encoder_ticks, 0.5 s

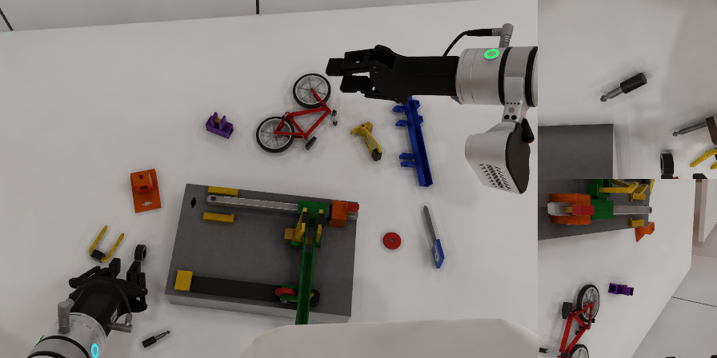R joints 32 91 -105 -56 113 52 177, 477 -94 184, 42 77 -48, 5 51 86, 32. L joints -37 -83 11 -111 30 70 -122, 311 189 49, 69 -16 -71, 24 97 1, 19. Camera 87 33 753, 42 -4 -91, -10 -100 0
2418,3085,855,1406,3339,2641,4062,32,1624,1100,2178,786,2387,2839,659,19

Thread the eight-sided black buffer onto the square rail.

2418,3085,855,1406,3339,2641,4062,33,1614,1065,2165,864,2375,2794,641,19
